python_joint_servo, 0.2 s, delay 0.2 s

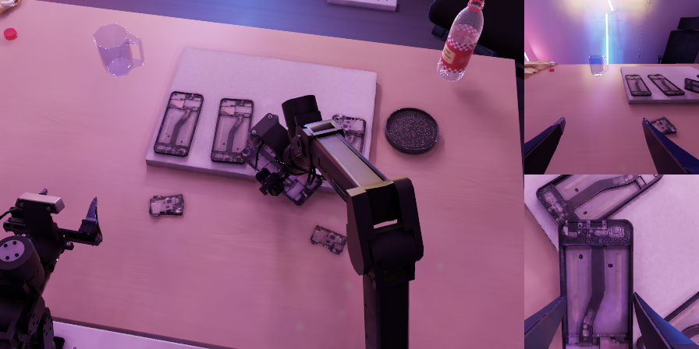R joints 27 117 89 -33 -6 -29, 432 -63 47, 33 32 -89, 82 -57 9, 74. L joints 3 0 -1 -3 2 1, 247 301 132, 99 0 -12, 0 -100 -2, 88. Camera -227 -137 1066, 53 9 -84, 17 -99 0
right.servo_j([0.469, 2.047, 1.552, -0.571, -0.107, -0.514])
right.gripper.move(0.074)
left.servo_j([0.047, 0.007, -0.015, -0.060, 0.031, 0.023])
left.gripper.move(0.088)

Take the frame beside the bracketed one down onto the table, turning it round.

right.servo_j([0.442, 2.120, 1.749, -0.824, -0.182, -0.531])
right.gripper.move(0.062)
